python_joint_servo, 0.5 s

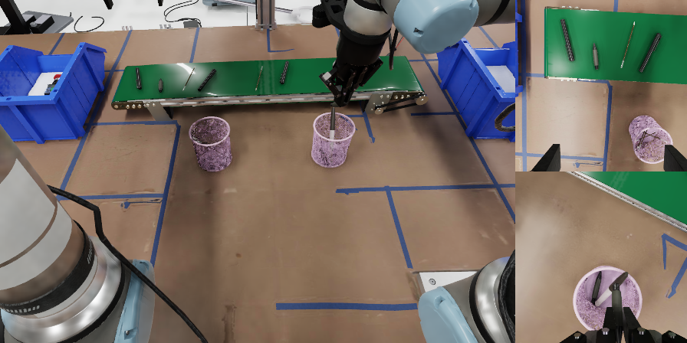R joints 102 -93 122 -128 -89 -15, 419 -142 166, 12 5 -99, 46 -89 2, 10. L joints -89 -93 -91 -86 90 -2, 520 250 316, 0 0 -100, 6 -100 0, 89. Camera -123 23 614, 63 1 -78, -1 -100 -3
right.servo_j([1.788, -1.628, 2.137, -2.240, -1.554, -0.260])
right.gripper.move(0.010)
left.servo_j([-1.552, -1.621, -1.589, -1.494, 1.572, -0.040])
left.gripper.move(0.089)

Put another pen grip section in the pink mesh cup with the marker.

right.servo_j([1.817, -1.630, 2.152, -2.199, -1.550, -0.282])
right.gripper.move(0.000)
